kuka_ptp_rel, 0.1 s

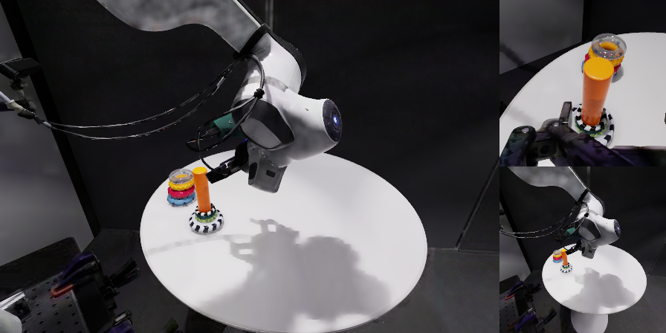R joints -12 26 -11 -112 52 97 33, 531 -7 214, -8 83 -56, 99 13 4, 88. Camera 195 -488 541, 59 65 -48, 74 -68 -1

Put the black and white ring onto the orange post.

PTP_REL {A1 -0.10, A2 0.01, A3 0.09, A4 0.05, A5 -0.17, A6 0.03, A7 -0.01}
